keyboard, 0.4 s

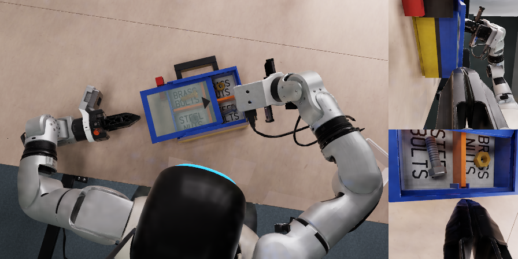R 116 848 238, -48 86 19, -21 -32 92, 0. L -126 853 182, 98 0 21, 0 -100 2, 0. Camera 920, 0 98 18, 100 0 0

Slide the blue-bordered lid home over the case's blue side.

L> d33 w8
